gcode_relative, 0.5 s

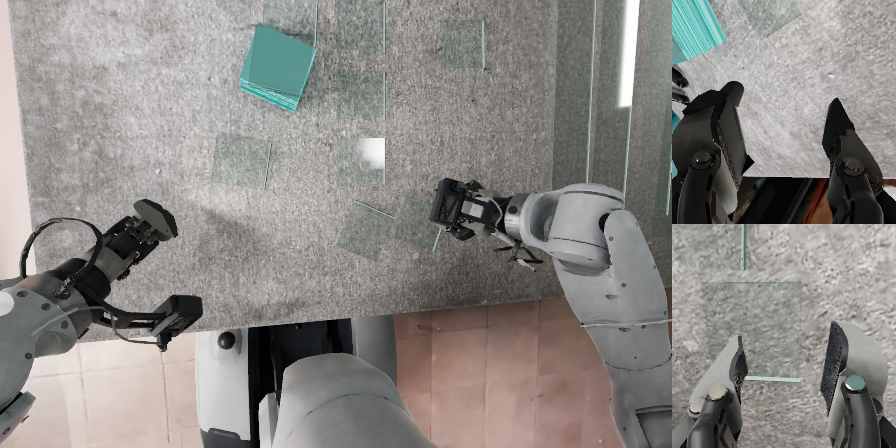R 298 -199 67, 6 44 -89, 94 -32 -10, 51. L 289 271 165, 41 -41 -82, -57 58 -57, 47. Camera 347 132 711, -11 -21 -97, -1 -98 21

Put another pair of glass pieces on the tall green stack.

T1 G91 G1 X-8.4 Y7.3 Z-23.0 A-1.4 B2.7 C4.7 S49.7
T2 G91 G1 X0.0 Y0.0 Z0.0 A0.0 B0.0 C0.0 S47.5
